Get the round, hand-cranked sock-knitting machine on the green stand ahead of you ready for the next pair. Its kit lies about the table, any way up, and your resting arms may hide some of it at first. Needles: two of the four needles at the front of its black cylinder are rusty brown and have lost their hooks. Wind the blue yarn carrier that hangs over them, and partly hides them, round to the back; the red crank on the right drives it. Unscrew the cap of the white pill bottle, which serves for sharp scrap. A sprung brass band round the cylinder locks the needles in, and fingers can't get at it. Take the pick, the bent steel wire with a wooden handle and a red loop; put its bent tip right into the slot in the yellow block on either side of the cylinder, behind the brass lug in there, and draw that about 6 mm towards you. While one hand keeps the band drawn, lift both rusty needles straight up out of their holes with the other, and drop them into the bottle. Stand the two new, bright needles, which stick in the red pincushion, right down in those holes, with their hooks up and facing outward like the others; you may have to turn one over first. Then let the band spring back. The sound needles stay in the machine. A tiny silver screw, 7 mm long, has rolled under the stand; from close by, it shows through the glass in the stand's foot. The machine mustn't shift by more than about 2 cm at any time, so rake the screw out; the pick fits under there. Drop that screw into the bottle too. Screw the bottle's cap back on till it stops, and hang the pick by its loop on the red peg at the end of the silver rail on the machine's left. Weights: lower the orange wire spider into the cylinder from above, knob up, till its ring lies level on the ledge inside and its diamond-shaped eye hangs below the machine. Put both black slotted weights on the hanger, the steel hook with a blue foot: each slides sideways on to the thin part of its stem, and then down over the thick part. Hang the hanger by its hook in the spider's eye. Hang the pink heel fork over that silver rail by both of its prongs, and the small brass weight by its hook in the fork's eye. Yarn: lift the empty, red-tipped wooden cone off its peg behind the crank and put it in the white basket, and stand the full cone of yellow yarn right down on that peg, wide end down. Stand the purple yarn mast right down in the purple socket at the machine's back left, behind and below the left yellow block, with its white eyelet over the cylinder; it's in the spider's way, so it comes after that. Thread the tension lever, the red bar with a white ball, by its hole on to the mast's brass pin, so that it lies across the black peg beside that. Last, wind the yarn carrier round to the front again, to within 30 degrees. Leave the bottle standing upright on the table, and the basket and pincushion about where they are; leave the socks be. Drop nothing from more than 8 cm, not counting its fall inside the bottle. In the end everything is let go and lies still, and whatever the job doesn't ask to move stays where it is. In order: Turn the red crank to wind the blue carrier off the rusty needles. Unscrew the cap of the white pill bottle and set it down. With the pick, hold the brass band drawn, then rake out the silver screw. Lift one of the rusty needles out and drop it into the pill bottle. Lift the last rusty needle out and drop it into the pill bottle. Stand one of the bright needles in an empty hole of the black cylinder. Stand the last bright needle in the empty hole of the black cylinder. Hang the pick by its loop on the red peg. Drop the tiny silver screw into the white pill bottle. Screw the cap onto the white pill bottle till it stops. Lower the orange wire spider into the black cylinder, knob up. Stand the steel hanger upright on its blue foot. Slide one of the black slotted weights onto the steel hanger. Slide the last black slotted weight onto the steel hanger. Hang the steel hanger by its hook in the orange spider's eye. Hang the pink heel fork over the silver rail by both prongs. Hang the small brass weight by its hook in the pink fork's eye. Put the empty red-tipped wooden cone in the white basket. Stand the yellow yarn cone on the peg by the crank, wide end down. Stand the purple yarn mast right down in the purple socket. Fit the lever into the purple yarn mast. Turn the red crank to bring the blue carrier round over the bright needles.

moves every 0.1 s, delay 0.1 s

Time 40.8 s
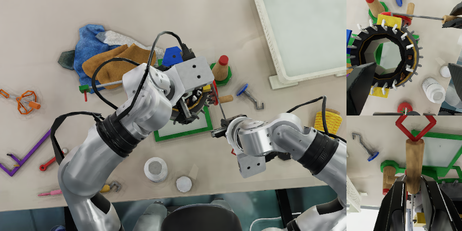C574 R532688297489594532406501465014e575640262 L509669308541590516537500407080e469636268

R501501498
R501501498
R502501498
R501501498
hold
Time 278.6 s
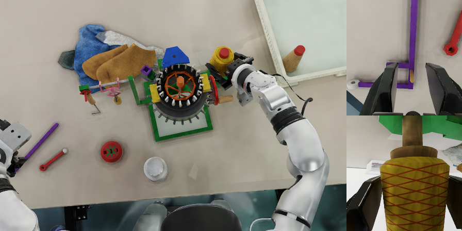C574 R532712347456563564418501443063e566669277 L406721287506598519578508438030e435663245

hold
hold
hold
hold
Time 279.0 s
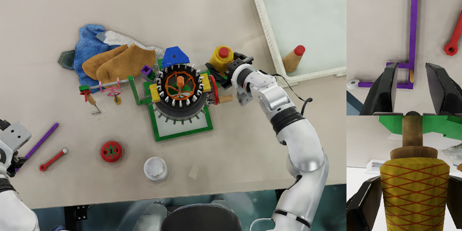C574 R532712347456563564418501443063e566669277 L406721287506598519578508438030e435663245

R502502499
R502503497
R502506498
R502509498
R502511499
R500512499
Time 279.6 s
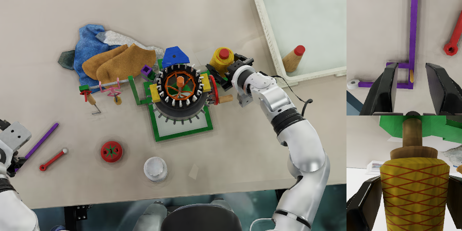C574 R532713347456562565418501443063e566670276 L406721287506598519578508438030e435663245

R501512499
R500512499
R500512499
R500512499
